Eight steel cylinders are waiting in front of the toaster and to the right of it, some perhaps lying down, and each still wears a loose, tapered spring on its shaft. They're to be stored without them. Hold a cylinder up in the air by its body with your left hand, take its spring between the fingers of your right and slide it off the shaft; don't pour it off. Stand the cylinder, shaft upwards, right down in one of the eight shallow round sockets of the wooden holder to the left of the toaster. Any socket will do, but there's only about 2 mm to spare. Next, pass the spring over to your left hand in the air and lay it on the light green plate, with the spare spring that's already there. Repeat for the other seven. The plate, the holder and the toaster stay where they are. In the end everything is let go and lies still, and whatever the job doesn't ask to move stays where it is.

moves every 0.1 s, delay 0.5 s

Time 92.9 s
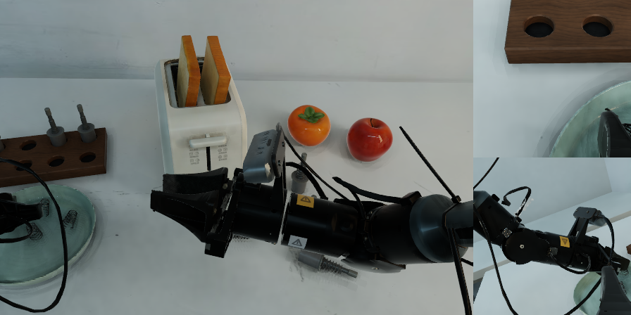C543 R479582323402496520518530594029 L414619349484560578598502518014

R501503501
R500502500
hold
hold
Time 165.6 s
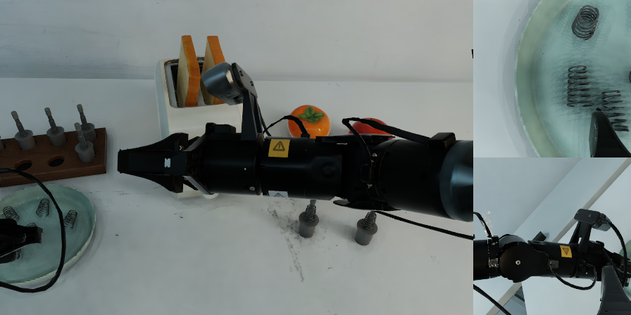C543 R474570323403517519525566571029 L422617330493587549599500514025

R515496498508501496500 L541495503511514501507
R516496498509501496500 L541495504511514500509
R516497497509502496500 L542494504510513499507
R516498497509502496500 L542495503509513499509
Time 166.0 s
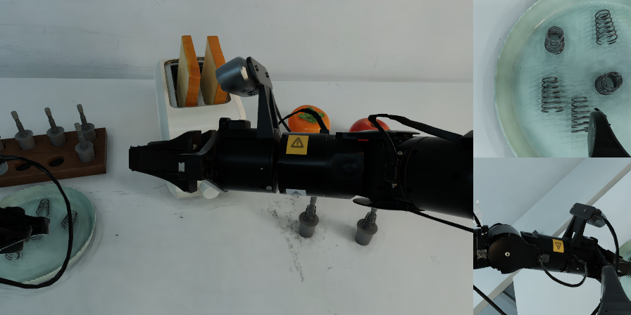C543 R478568322404517521527558577029 L429614331497584554600501505029

R515498498508502496500 L542496503509513499507
R516498498508501496500 L543498501508514499500
R516498498509501496500 L543500500507513498500
R515499498508501496500 L541500500506513498500
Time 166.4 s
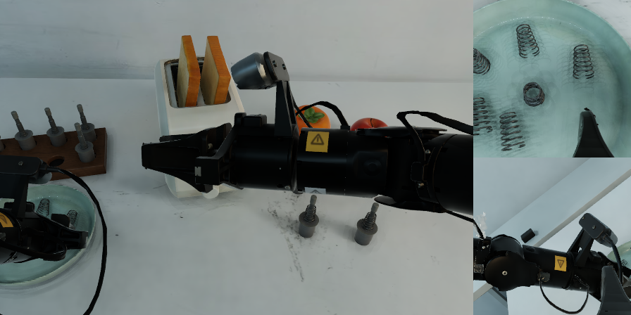C543 R481565320404517523528550582029 L444613332507578562599501488041

R515499497508501496500 L542500500506512498500
R515499497508501496500 L543499500506512498500
R515500497508501496500 L542498501507512498500
R515500497509501496500 L543495504507511497500
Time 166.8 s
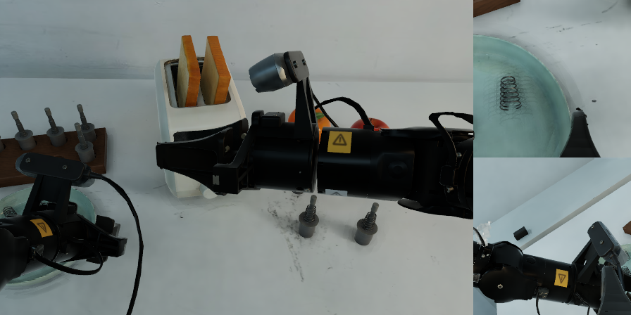C543 R485563319405517525530542586029 L458612333518572567596501473048

R515500497509501496500 L544494505507511497500
R514501497508501496500 L543494505507511497500
R514501497508500496500 L543494505507510497500
R514501496508500496500 L544493505506510496500
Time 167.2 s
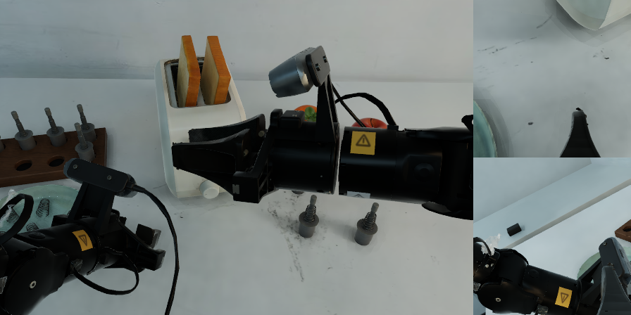C543 R489562318405517527531533589029 L472613333529568567591501459048

R514501496508500496500 L543493504506509496500
R513500495508500497500 L543493504506509496500
R513500494508500497500 L544493504506509496500
R512500494507499497500 L543494504506509497500
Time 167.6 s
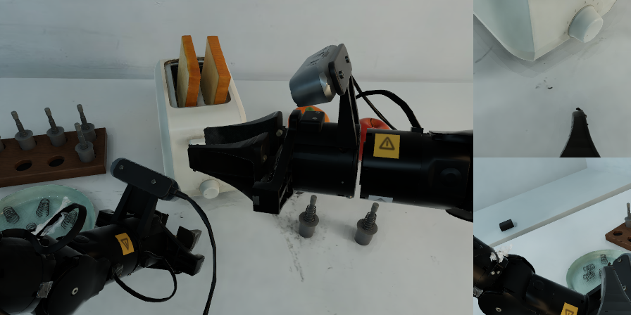C543 R493561317406517529532523592029 L486612334539563567586501449048

R510500495506499497500 L541494504505508497500
R509501495505499497500 L537496503505507497500
R507502496504499498500 L532496502504506497500
R506502496503499498500 L526497502504505497500
